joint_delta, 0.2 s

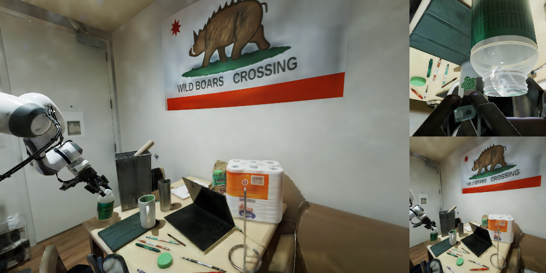R joints 17 34 37 -105 -65 107 132, 514 363 184, 45 -47 -76, 73 68 2, 54. Camera 233 -629 599, 74 66 -12, 66 -75 -2

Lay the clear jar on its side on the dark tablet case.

R370435541440649596442460
